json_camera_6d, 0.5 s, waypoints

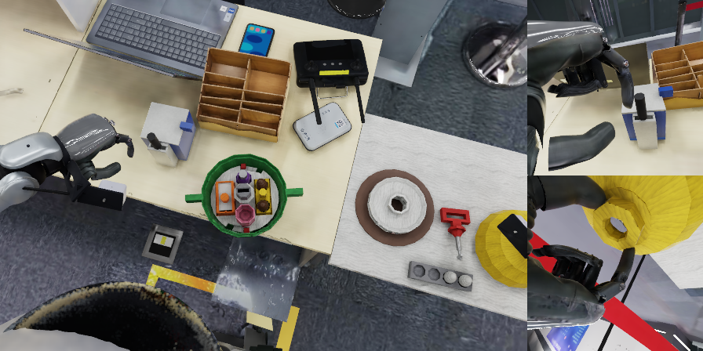R 585 147 892, 1 28 96, 48 -85 24, 51, tips 71 120 88, 20 173 114, 8 114 53, -11 115 52, -33 111 53. L -279 -31 837, 35 30 89, -73 68 6, 24, tips 45 -113 92, 15 -139 114, -6 -101 57, -21 -103 55, -45 -99 55. Camera 1002, 0 -29 -96
{"right": {"position": [0.585, 0.147, 0.892], "rotation": [-0.880, -0.454, 0.139, 0.475, -0.847, 0.239], "gripper": 0.051, "thumb": [0.071, 0.120, 0.088], "index": [0.020, 0.173, 0.114], "middle": [0.008, 0.114, 0.053], "ring": [-0.011, 0.115, 0.052], "little": [-0.033, 0.111, 0.053]}, "left": {"position": [-0.279, -0.031, 0.837], "rotation": [0.583, 0.669, -0.460, -0.732, 0.679, 0.059], "gripper": 0.024, "thumb": [0.045, -0.113, 0.092], "index": [0.015, -0.139, 0.114], "middle": [-0.006, -0.101, 0.057], "ring": [-0.021, -0.103, 0.055], "little": [-0.045, -0.099, 0.055]}}

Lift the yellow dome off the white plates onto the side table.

{"right": {"position": [0.584, 0.147, 0.901], "rotation": [-0.879, -0.457, 0.135, 0.476, -0.847, 0.235], "gripper": 0.011, "thumb": [0.071, 0.120, 0.088], "index": [0.020, 0.173, 0.114], "middle": [0.008, 0.114, 0.053], "ring": [-0.011, 0.115, 0.052], "little": [-0.033, 0.111, 0.053]}, "left": {"position": [-0.279, -0.031, 0.837], "rotation": [0.583, 0.669, -0.460, -0.732, 0.679, 0.059], "gripper": 0.027, "thumb": [0.045, -0.113, 0.092], "index": [0.015, -0.138, 0.114], "middle": [-0.006, -0.101, 0.057], "ring": [-0.021, -0.103, 0.055], "little": [-0.045, -0.099, 0.055]}}
